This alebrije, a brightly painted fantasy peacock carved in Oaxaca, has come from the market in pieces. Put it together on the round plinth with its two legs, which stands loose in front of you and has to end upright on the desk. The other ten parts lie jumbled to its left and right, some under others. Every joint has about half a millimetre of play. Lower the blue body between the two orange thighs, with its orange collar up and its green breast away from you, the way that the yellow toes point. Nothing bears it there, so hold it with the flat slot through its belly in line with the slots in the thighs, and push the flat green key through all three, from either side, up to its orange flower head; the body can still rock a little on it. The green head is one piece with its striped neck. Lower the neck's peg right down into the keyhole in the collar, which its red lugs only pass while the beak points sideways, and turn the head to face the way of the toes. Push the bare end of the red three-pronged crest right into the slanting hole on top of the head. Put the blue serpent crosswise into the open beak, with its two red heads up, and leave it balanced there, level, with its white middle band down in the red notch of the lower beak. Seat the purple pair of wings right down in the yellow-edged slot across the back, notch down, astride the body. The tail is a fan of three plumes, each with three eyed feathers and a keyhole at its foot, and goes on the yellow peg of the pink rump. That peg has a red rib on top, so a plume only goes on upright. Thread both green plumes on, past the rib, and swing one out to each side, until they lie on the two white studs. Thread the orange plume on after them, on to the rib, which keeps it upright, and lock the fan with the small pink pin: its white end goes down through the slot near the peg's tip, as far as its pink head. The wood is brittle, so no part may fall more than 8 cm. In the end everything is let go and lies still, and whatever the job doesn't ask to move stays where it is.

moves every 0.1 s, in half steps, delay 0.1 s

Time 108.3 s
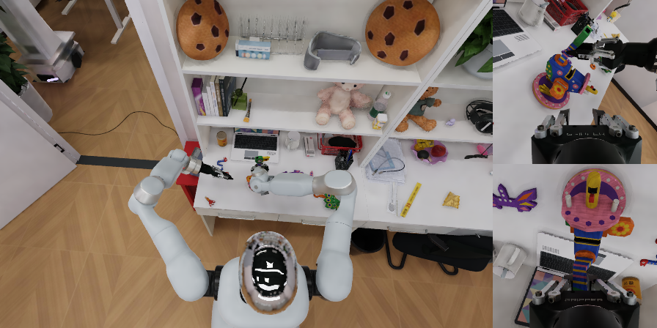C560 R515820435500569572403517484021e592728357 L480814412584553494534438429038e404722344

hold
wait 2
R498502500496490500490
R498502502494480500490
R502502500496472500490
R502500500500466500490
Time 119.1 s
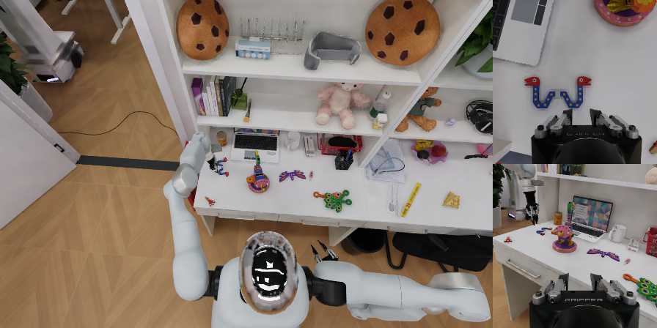C560 R576808324462537585590492544035e649702261 L455846438517599502514500401029e433729358

R496514500494494506500
R498514500494494506500
R500516500494494504500
R498512500496494504500
R498504500
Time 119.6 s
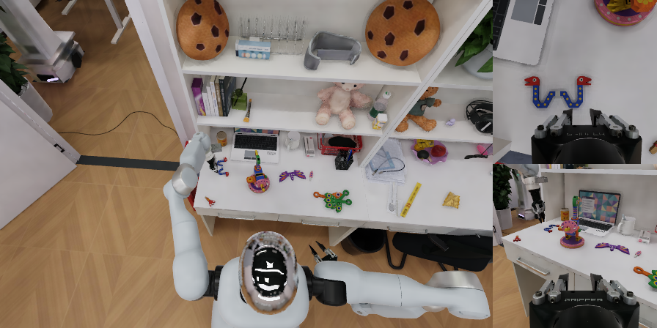C560 R575812324456540580588500548035e649702262 L455846438517599502514500401029e433729358

hold
hold
hold
hold
L510516502
L518532503
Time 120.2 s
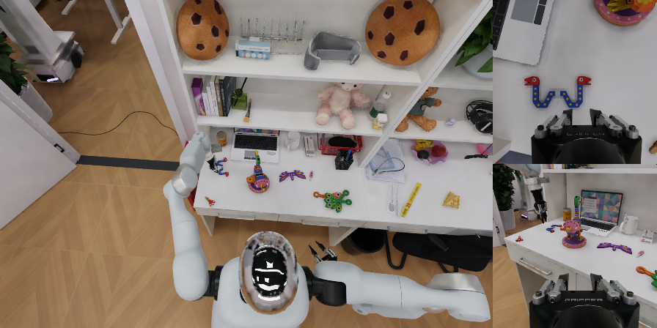C560 R575812325455540580587501549035e649703261 L455847438517599502514500401029e434730358

L524538503
L520528507
L514518509
L510516510
L506514508
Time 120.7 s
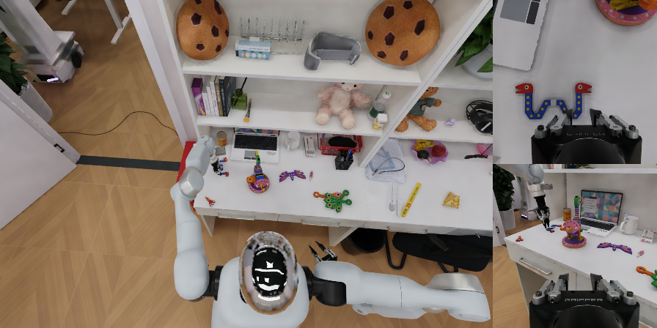C560 R575812324455540580587501549035e649703261 L459855438516599502514499401029e438737359

L506512504
L506510504
L508512504
L506514504
L504508504
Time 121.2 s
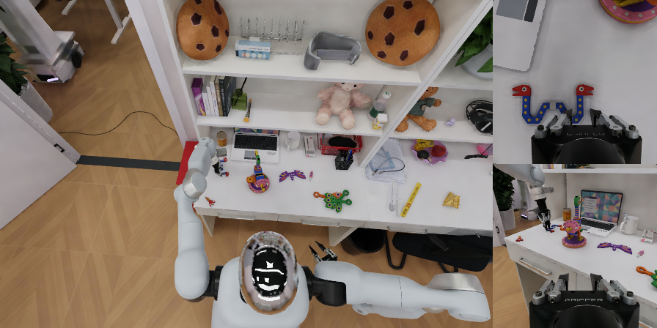C560 R575812324455540580587501549035e649703261 L460858439516599502514500401029e440740359

L504504504
L504504500
L504504500500500500472
L504504498500500500472
L504504498498500500482
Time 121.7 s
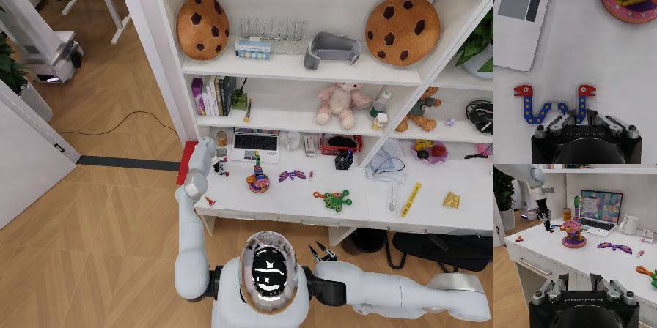C560 R575812324455540580587501549035e649703261 L460859439516599502514500401014e441742359

L504502498500500500490e496508498
L502502500500500500490e492504498
L504502498500500498490
hold
hold
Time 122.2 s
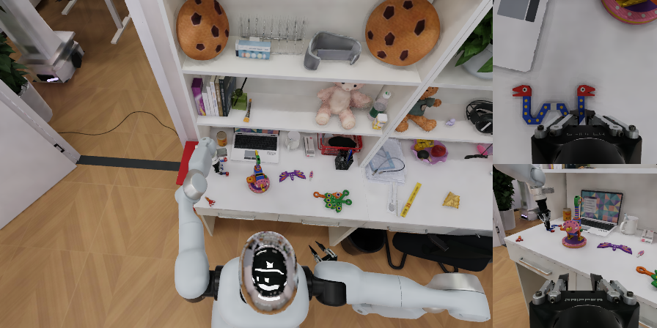C560 R575812324455540580587501549035e649703261 L461859439516599502515500401011e441742359

hold
hold
L500484496500502500490
L498468496500504500490
L485452489500518500490
L475446481500532502490
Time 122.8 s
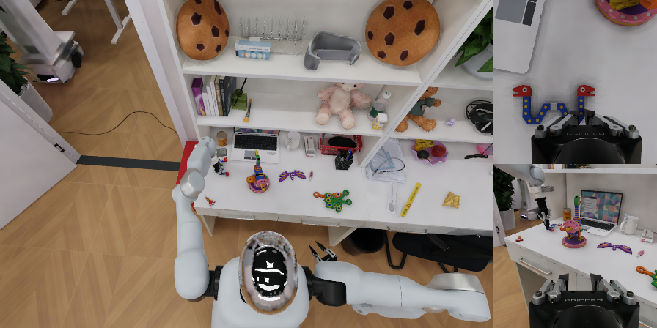C560 R575812324455540580587501549035e649703261 L460856438517599501510499401011e438738359

L471454473500538502490
L477462471500538500490
L473474469500538500490e459472488
L473480473502538500490e461480488
L481490473502536498490
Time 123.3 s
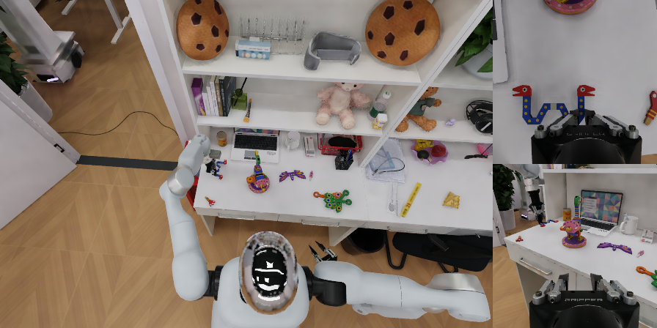C560 R575812324455540580587501549035e649703261 L452847429515599495476499403011e429728357

L479498477502538498490
L473510475500538500490
L471518477502536500490
L477524481502530500490
L481524483500524502490
